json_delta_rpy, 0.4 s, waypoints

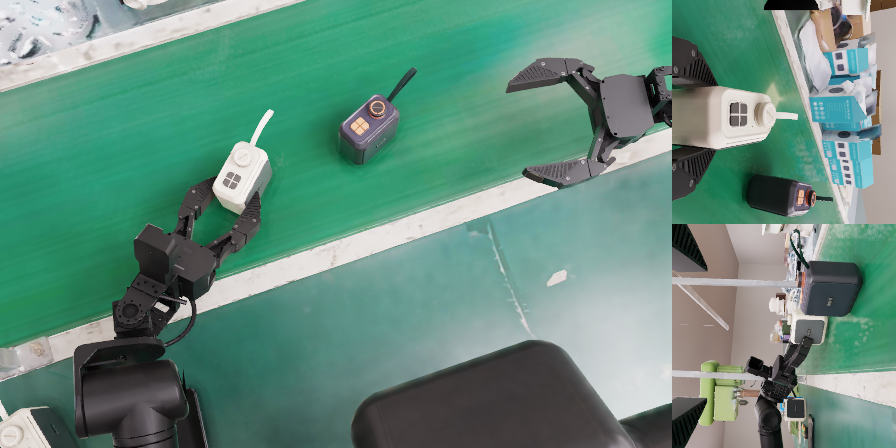R 372 -237 197, 19 98 -9, -98 19 -4, 108. L 452 116 50, 66 -65 -39, -70 -71 0, 54. Camera 150 63 973, 22 -8 -97, -32 -95 0

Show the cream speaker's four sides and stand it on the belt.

{"right": {"position": {"x": 0.4, "y": 0.1, "z": 0.8}, "rotation": {"roll": 0.3, "pitch": -0.2, "yaw": 0.0}}, "left": {"position": {"x": 0.0, "y": 0.0, "z": -8.0}, "rotation": {"roll": 0.1, "pitch": 0.1, "yaw": 0.1}, "grip": 0.12}}
